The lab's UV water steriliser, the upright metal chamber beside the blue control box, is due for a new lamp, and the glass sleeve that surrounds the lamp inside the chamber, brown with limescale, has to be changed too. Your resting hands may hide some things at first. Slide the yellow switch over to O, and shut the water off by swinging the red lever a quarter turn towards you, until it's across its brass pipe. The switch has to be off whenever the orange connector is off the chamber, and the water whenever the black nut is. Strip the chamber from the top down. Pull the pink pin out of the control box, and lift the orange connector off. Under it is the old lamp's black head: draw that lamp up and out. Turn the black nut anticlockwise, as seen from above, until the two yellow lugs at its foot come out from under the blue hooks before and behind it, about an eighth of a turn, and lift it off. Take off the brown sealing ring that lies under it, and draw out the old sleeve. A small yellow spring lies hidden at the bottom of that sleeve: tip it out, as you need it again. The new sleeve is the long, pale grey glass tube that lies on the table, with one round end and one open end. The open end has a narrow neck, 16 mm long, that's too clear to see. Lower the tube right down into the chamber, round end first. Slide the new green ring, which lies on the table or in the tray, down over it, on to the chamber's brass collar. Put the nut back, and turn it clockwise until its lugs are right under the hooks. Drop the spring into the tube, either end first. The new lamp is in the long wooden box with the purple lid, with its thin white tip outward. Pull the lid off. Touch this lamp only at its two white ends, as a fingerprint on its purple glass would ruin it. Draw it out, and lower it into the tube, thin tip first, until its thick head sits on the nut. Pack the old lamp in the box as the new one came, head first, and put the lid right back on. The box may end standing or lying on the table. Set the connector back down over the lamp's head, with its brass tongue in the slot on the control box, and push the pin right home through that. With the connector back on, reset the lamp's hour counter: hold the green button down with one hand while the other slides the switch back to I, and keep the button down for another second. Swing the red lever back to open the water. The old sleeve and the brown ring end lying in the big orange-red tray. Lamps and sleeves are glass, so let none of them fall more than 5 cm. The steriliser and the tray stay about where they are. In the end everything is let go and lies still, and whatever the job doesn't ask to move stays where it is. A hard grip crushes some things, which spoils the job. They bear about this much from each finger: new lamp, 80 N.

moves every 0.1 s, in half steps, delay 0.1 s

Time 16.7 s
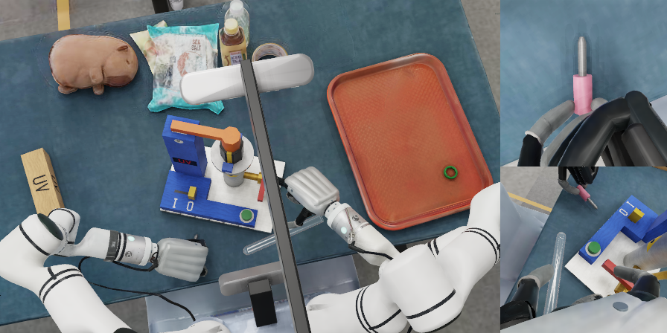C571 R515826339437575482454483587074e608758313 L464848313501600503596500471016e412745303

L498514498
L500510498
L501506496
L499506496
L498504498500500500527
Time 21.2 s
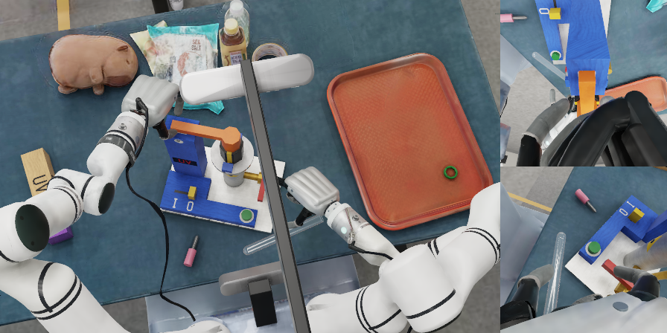C571 R515826339437575482454483587074e608758313 L464780369545589490522500597031e427683292

L510518500
L510514500
L511514498
L511512498
L507510497
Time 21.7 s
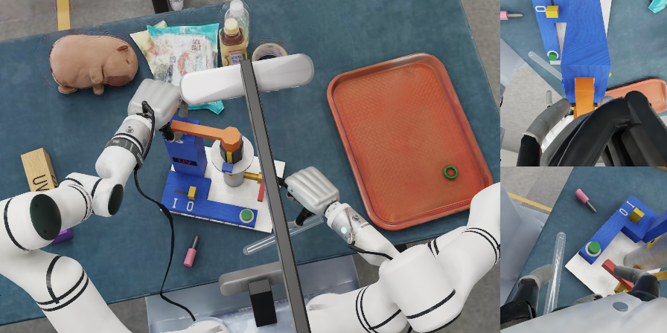C571 R515826339437575482454483587074e608758313 L465784369546588490521500598031e429685296

L506508499502500500484
L506508501502500500484
L506504499500500500474
L502500500500500500483
L502500500500500500488
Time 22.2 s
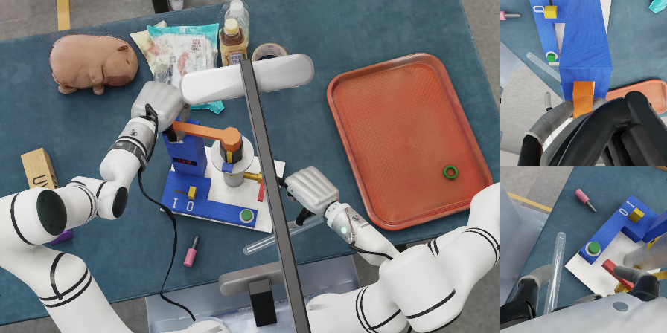C571 R515826339437575482454483587074e608757314 L466785369545589491521500598017e430685297

L502500500500500500488
L502500500500500500488
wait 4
R495468513501496506484 L500480500
R491436525502494511484 L500460500
R484412538504492513484 L498446498
R482408539501492516492 L496442497
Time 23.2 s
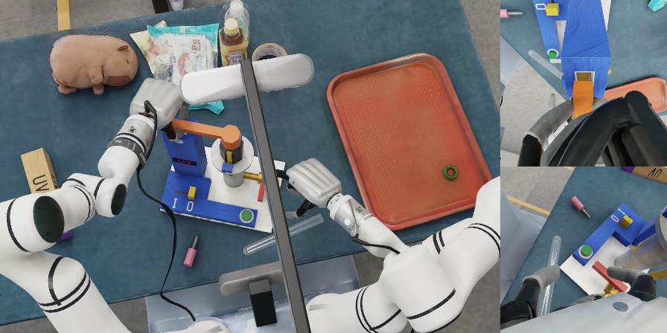C571 R515818342434572480453481586055e609751316 L466780369545589490521500598017e430683294

R485420546500494510500 L473458480
R487436544499494506500 L454474466
R488446538497496505500 L445490460
R488452542494496499500 L448508465
R481454545491498496500 L446524465
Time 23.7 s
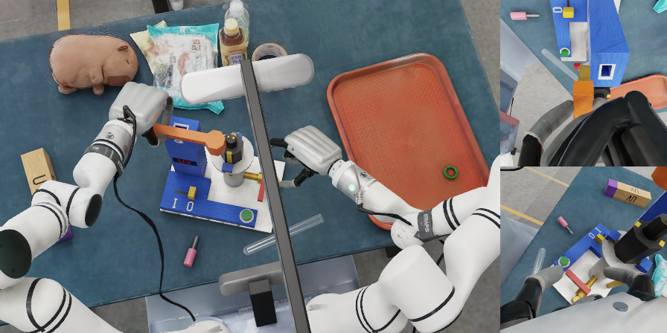C571 R512801353429567476452479585049e608734323 L458774362545589490521500598017e422679283

R479450547493498495500 L444534462
R468454538489496492500 L451540470
R457456534488496489500 L456550473
R451456529488494489500 L459556471
R470474517493496495500 L473536482
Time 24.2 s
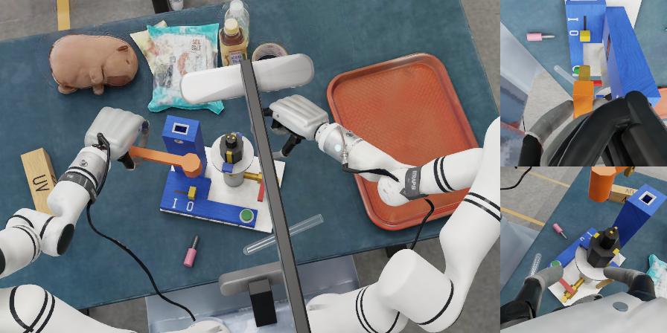C571 R504789365436569467448493585049e598713330 L445786353545589490521500598017e413685282

R471478513495498495500 L474536487
R464480509491498492500 L470546486500498500490
R454470515494494491500 L460562476
R474484507495496495500 L476536487
R490494500 L476538487
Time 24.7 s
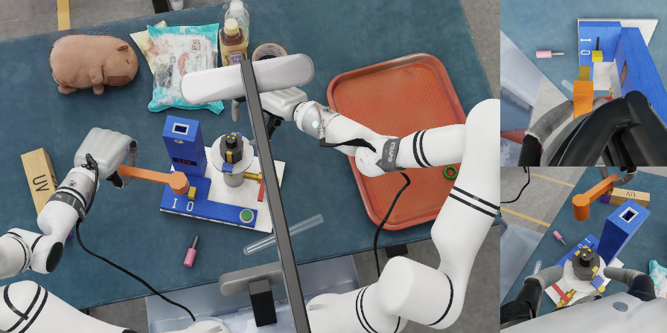C571 R496784368441571462446499584049e589703331 L439797348546588489520502598017e407694285

L471548484
L462564474
L476538487
L476538487
L471548484
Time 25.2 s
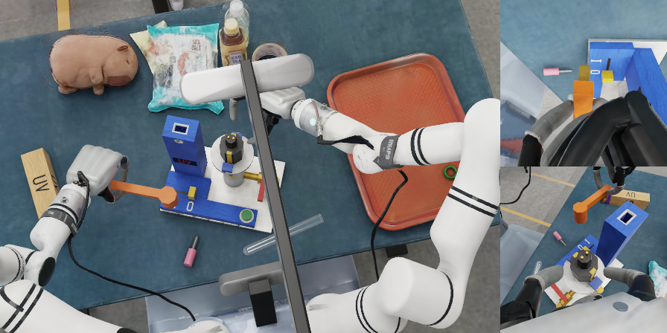C571 R496784368440571462446500584048e588702332 L433807345545588490520501598017e403703287

L462564474
L476536485
L476536485
L473548484502498498490
L464564475
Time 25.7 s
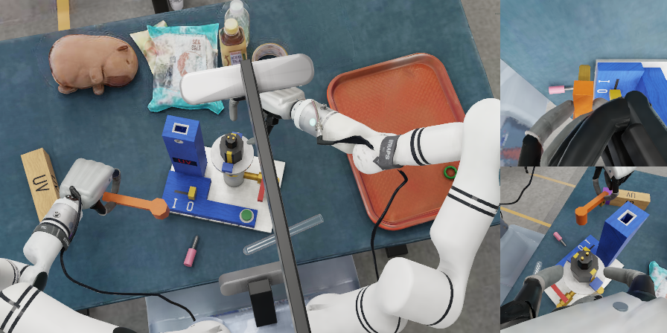C571 R496784368440571462446500584048e588702332 L426820340546588490520501598017e398715286

L478538486
L478538487
L474548485
L470558478
L482532488
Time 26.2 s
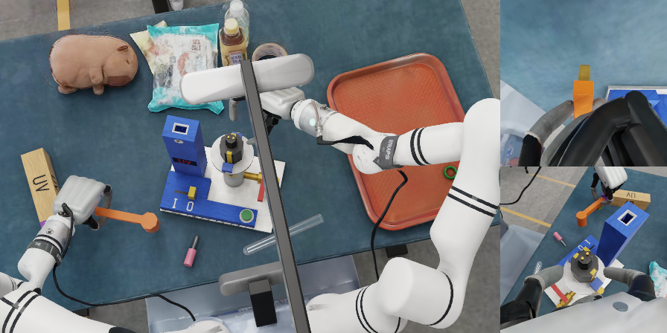C571 R496784368440571462446500584048e588702332 L420831336546588490519501598017e395726285

L489526494502498500490
L491528496
L491532492
L493520496
L496516497
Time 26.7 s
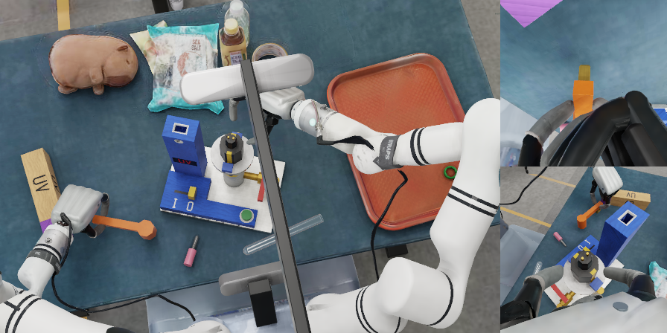C571 R496784368440571462446500584048e588702332 L418839334546588491519500598017e395734283

L498516500
L498516500
L498514500
L498514500
L500510500
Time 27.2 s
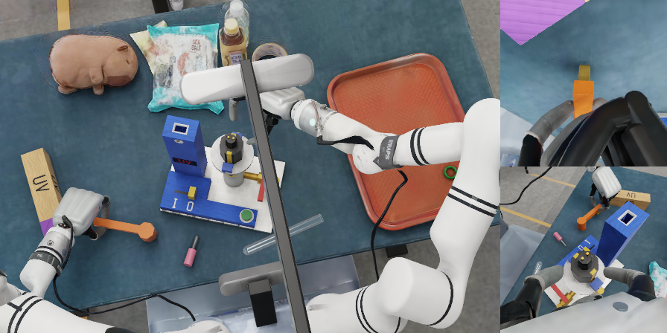C571 R496784368440571462446500584048e588702332 L417843334546589491519500598017e395738283

L500506502
L498504502
L498504500500498500523
L498502500500500500523
L498500500500500500516
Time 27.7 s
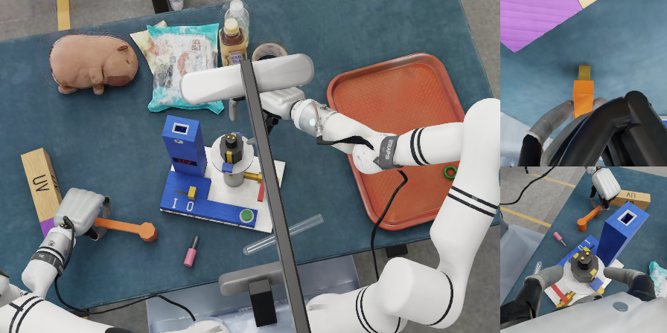C571 R496784368440571462446500584048e588702332 L417844334546588491519500598022e396740283

L498500500500500500505
hold
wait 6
R491512496
R484520491
R484522489
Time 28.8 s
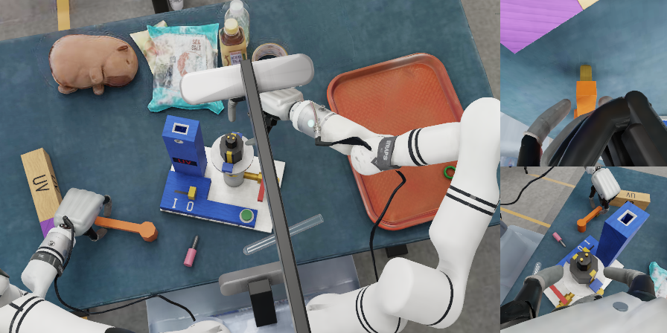C571 R494786367440570462446500584048e587703333 L417844334546588491519500598028e396740283

R491512494
R493510496
R491510496
R491512494
R493510495
